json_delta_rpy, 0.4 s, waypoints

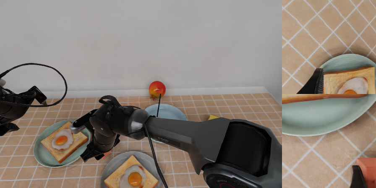R 306 137 38, 20 22 -96, 73 -69 0, 33. L 370 358 137, 49 9 -87, 67 -67 31, 96. Camera 18 22 544, 73 -1 -68, -1 -100 1

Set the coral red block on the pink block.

{"right": {"position": {"x": 4.6, "y": -165.6, "z": 46.1}, "rotation": {"roll": 0.0, "pitch": -1.0, "yaw": -21.1}, "grip": 0.28}, "left": {"position": {"x": -0.2, "y": 0.2, "z": -0.1}, "rotation": {"roll": 0.1, "pitch": 0.0, "yaw": 0.0}, "grip": 1.00}}
